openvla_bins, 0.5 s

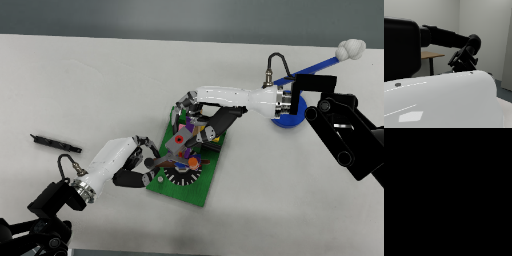R -18 18 656, -70 66 -27, -71 -67 21, 21, tips -42 131 183, -43 174 195, -48 131 147, -67 136 137, -87 143 129. L -70 72 826, 86 14 48, 0 -96 27, 17, tips 18 114 195, 17 168 199, 28 130 154, 49 134 148, 71 139 144. Camera 956, 0 -30 -96

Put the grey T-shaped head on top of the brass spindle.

129 131 136 131 128 126 0 128 128 128 128 128 128 128 128 128 128 128 128 128 128 128 128 128 128 128 128 128 0 128 128 128 128 128 128 128 128 128 128 128 128 128 128 128
